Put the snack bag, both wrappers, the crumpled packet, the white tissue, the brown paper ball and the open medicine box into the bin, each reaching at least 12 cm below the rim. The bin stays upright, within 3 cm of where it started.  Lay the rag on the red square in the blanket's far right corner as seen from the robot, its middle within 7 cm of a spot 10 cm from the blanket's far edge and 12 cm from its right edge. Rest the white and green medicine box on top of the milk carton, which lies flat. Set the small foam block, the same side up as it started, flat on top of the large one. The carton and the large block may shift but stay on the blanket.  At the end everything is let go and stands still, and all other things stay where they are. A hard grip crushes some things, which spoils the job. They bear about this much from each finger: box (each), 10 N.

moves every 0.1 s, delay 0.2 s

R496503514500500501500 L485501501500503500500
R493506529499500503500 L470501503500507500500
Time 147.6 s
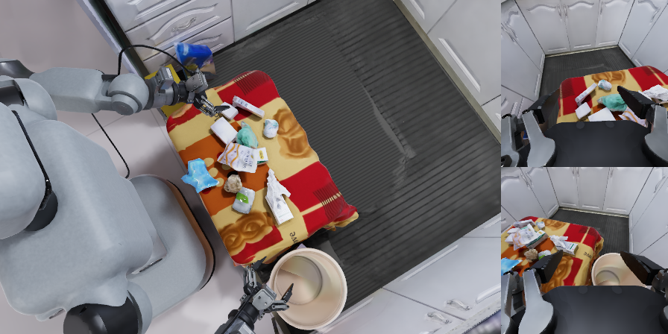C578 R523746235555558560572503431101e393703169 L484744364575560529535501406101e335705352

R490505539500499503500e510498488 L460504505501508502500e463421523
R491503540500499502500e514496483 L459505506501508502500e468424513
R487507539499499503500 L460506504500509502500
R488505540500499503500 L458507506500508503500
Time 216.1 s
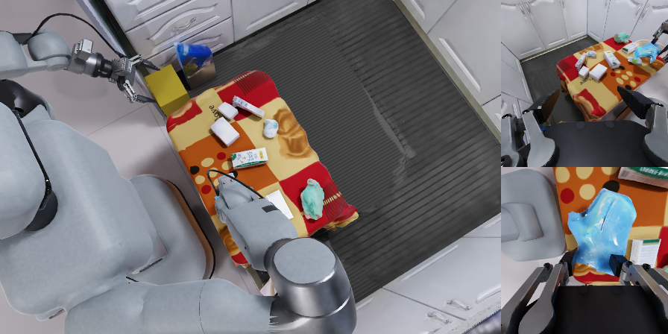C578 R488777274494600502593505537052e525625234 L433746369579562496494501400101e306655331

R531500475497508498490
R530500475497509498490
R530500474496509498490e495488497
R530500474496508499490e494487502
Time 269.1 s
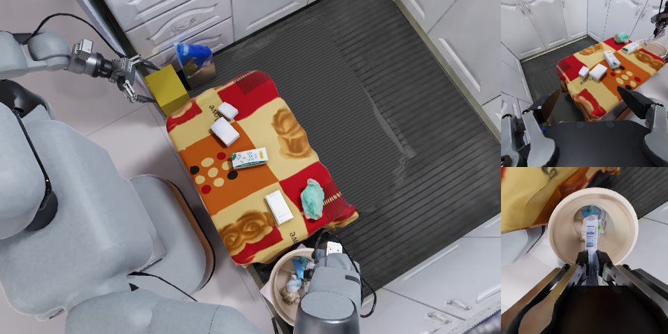C578 R551795219496598480599501484015e529635215 L433746369579562496494501400101e306655331

R503536489
R502536489
R499536491502500499500
R496536493504500498500
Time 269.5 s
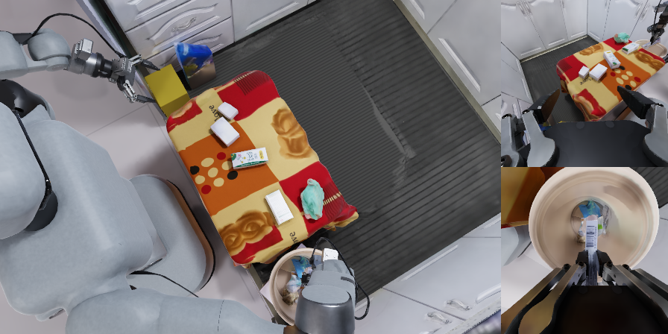C578 R551809214496598480599501484015e530647216 L433746369579562496494501400101e306655331

R494536492505501499500e498532482
R492536494506501499500e496532480
R492536496507501498500
R491534498506500499500
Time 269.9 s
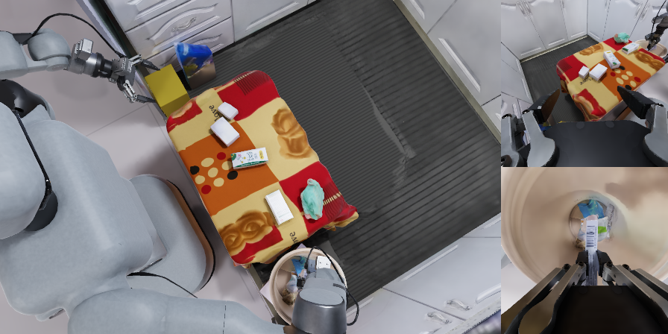C578 R549823211498599486599500484015e530660213 L433746369579562496494501400101e306655331

R494522497504500499500
R497517498503500499500e496516491
R497517499504500499500
R496518499504500499500
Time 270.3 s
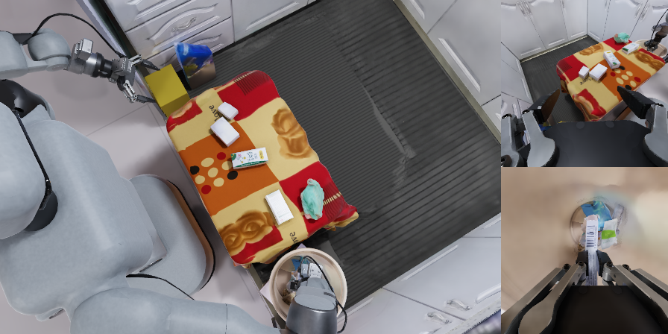C578 R546835210499600493599500484015e528670209 L433746369579562496494501400101e306655331

R497514497
R499511499502500499500
R499509501
R499507500
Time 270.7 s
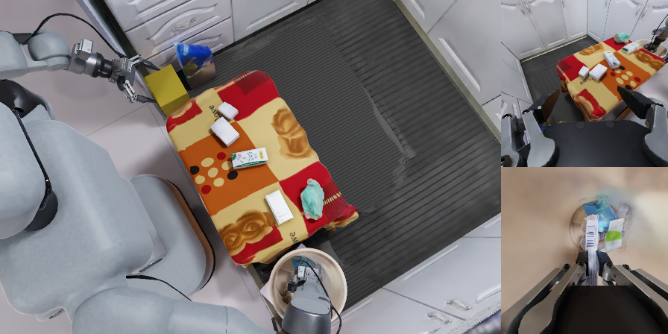C578 R545841210500600498599500485015e527675207 L433746369579562496494501400101e306655331

R500506501502500500500
R500506502
R499506500
R499506500501500499500
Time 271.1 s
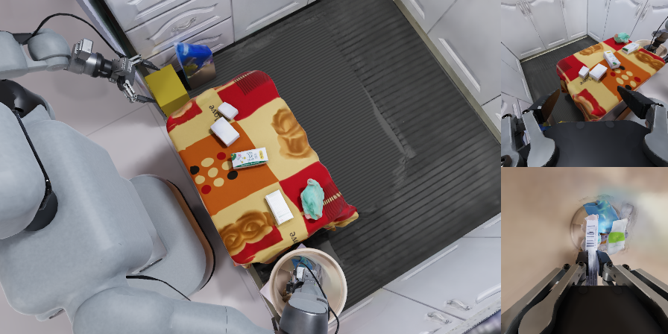C578 R544844210500600500599500485015e526678207 L433746369579562496494501400101e306655331

R500504502
R501502502501500500524
R502500502500500500524
R502500502500500499518
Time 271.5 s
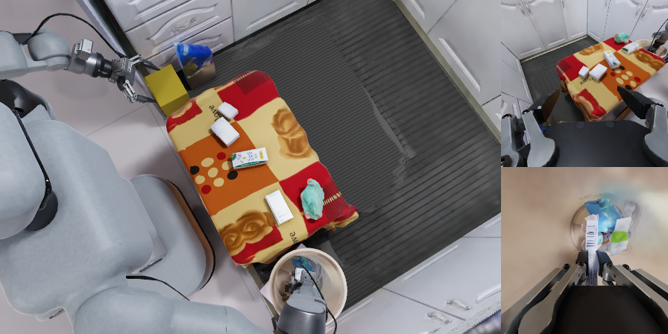C578 R543845209500600501599500485017e525680206 L433746369579562496494501400101e306655331

R501500503500500499505
R500500503
R501499502
hold
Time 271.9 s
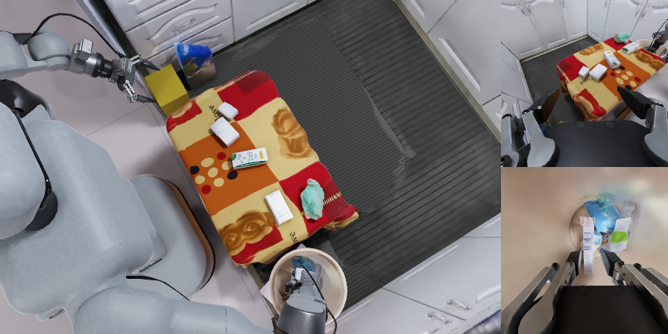C578 R543846209501600501599499485037e525680206 L433746369579562496494501400101e306655331

hold
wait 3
R506476502495500501500
R513453504491501502500
R521439512491500502500
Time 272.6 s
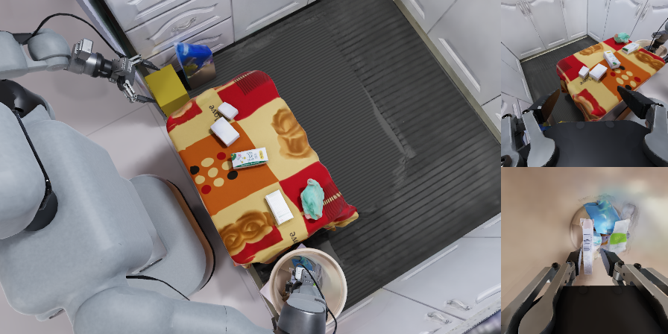C578 R543844209501600499599499485037e526678207 L433746369579562496494501400101e306655331

R518439509490500502500e507450498
R513439511492497502536e503451493
R510439518497496502536
R503440521502492502527
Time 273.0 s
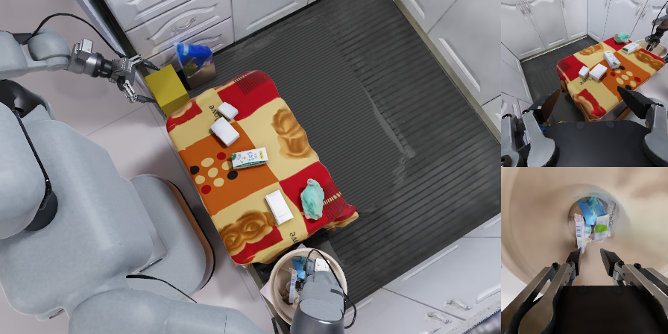C578 R550822210498599484599500485042e529659208 L433746369579562496494501400101e306655331

R499440521506489501509
R492445527508489502500
R488449534508489502500
R486466536507490501500
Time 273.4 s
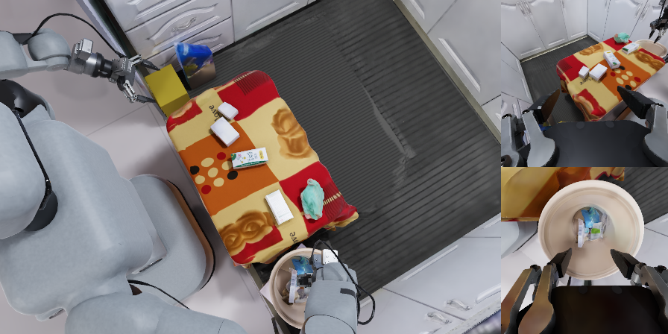C578 R552798219498599486600502497072e528640204 L433746369579562496494501400101e306655331

R485480534506492501500e495486496
R484488532505492502500e498493499
R485492535505493501500
R485497536505493501500
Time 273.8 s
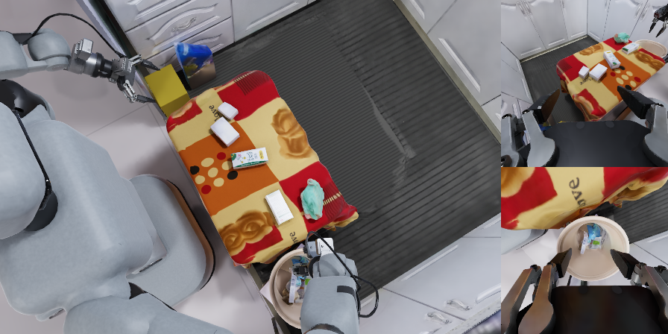C578 R547786232497600495599503511072e525629202 L433746369579562496494501400101e306655331

R483499536505492501500
R483499535505492501500
R483499535505492501500
R483500535504492501500
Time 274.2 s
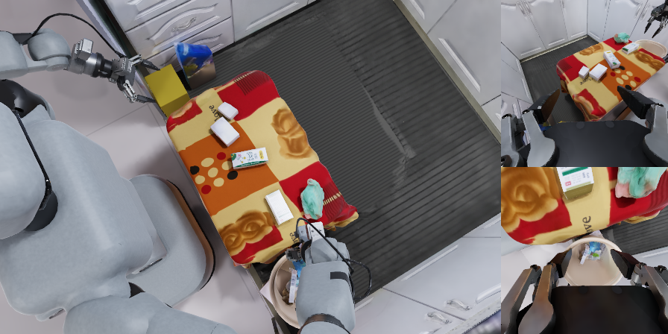C578 R541784246496600502598503521072e526628205 L433746369579562496494501400101e306655331

R483500535504492501500e503508507
R483500536505492502500e503509505
R483500535505493502500
R490500521503496501500
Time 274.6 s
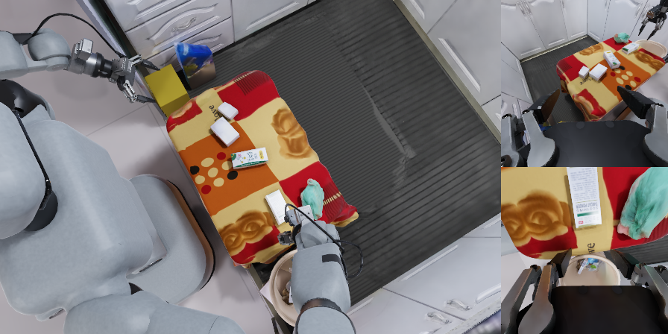C578 R535784259495600507595503532072e527630209 L433746369579562496494501400101e306655331

R492500518503496500500
R491500519503496501500
R489500521503495501500
R492500517502496501500
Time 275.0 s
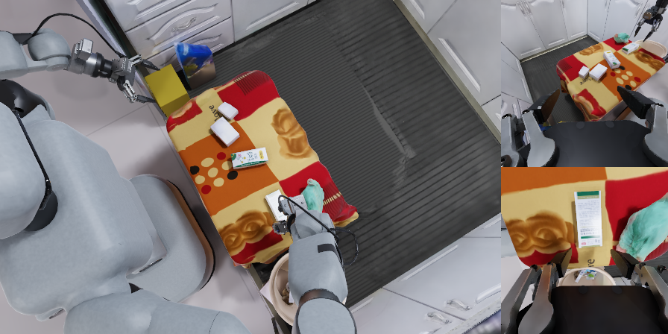C578 R531784269493599512592502538072e528632212 L433746369579562496494501400101e306655331

R494500513501497500500e502506501
R495500512501498500500e501506499
R495500509
R496500506501499501500
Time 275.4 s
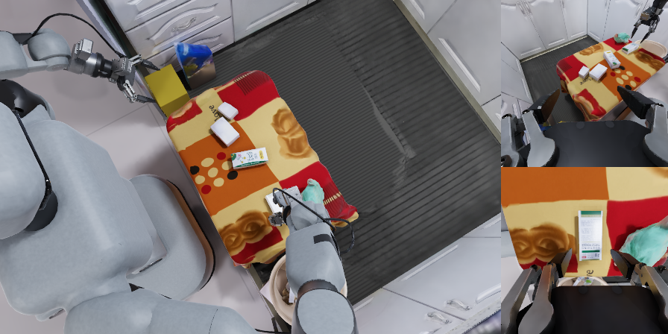C578 R528784275492599514590502543072e528633214 L433746369579562496494501400101e306655331

R497500506
R497500506501498500500
R498500506
R498500506501498500500
